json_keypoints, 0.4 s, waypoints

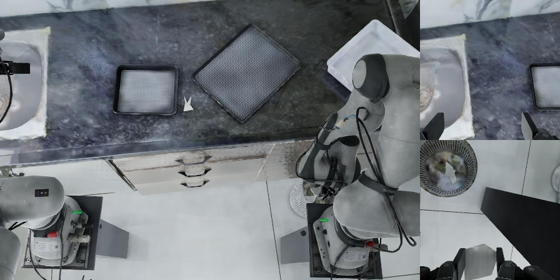R 158 -457 -159, -28 1 -96, -93 -25 27, 39. L 349 518 406, 49 -1 -87, -2 -100 0, 89. Camera -148 -22 1326, 32 0 -95, 3 -100 1
{"right": {"points": [191.8, -458.3, -44.2, 185.2, -449.7, -167.4, 130.1, -464.7, -151.2]}, "left": {"points": [290.8, 519.0, 510.6, 347.9, 463.3, 405.8, 350.5, 571.9, 405.7]}}

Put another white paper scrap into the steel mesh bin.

{"right": {"points": [212.9, -554.2, -209.9, 200.9, -535.8, -328.3, 181.4, -538.7, -325.1]}, "left": {"points": [290.8, 519.0, 510.6, 347.9, 463.2, 405.8, 350.5, 571.9, 405.7]}}
